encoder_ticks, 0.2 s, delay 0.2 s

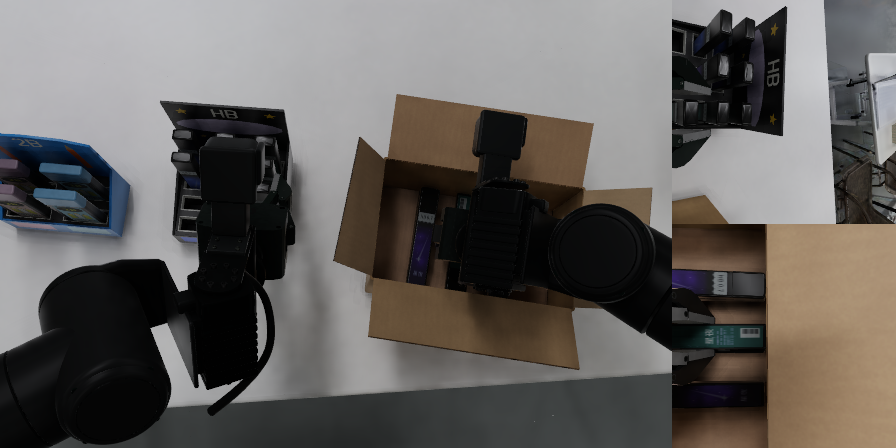R joints -64 -30 90 -74 -135 25 -58, 491 -127 32, 19 -3 -98, -17 -99 0, 22. L joints -54 42 -78 -105 95 16 61, 525 105 136, 71 -5 -71, -7 -100 0, 30. Camera 326 28 803, 24 -1 -97, 0 -100 0
1314,1703,3073,1210,516,2334,1384,22,1437,2523,1163,858,3129,2232,2745,30

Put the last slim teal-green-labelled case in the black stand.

1284,1659,3046,1125,470,2338,1313,10,1412,2567,1192,749,3186,2258,2825,30
